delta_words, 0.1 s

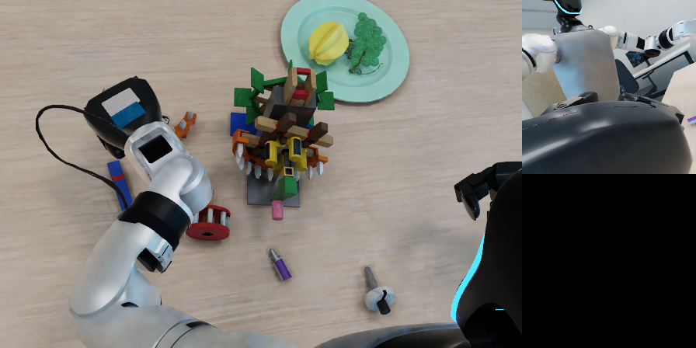R 393 545 217, -76 -30 -58, -64 52 56, 22, tips -33 71 132, -34 98 125, -59 42 53. L -41 635 353, 26 92 28, -41 -15 90, 20, tips 24 70 118, 25 99 120, 54 44 49. Camera 728, 17 89 42, 98 -19 0

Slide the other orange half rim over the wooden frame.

R right 0 tipaway 0 open 5t500501500i500500500 L left 2 down 6 away 3 ccw 3 tipright 3 close 3t500500500i500501500
